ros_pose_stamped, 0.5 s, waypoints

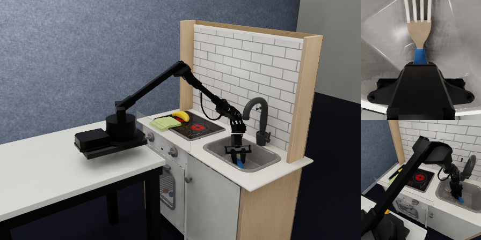R 371 -204 -31, -21 -42 -88, 90 -43 0, 23. Camera -399 -985 563, 51 78 -37, 84 -54 0
pose: {position: {x: 0.3714, y: -0.2042, z: -0.0312}, orientation: {x: 0.821, y: 0.517, z: -0.207, w: 0.129}}
gripper: {position: 0.0225}

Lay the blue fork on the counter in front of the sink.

pose: {position: {x: 0.2833, y: -0.2187, z: 0.0398}, orientation: {x: 0.706, y: 0.661, z: -0.182, w: 0.177}}
gripper: {position: 0.0000}
